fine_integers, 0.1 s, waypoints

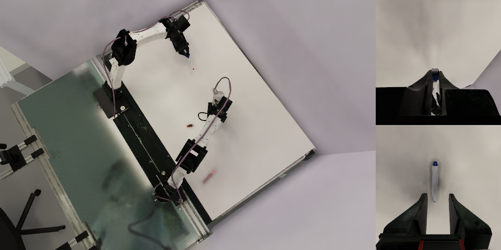R 403 -114 48, 19 28 -94, -81 59 1, 36. L 475 276 87, 30 -16 -94, 93 -17 32, 13. Camera 129 -266 1318, 10 15 -98, 84 -55 0
40340,-11352,4753,-12860,25210,2405,3603,47505,27647,8714,21823,17829,1918,1309

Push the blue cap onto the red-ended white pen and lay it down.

40514,-11941,4875,-12704,25245,2222,3605,46946,32513,4568,23199,20311,301,0
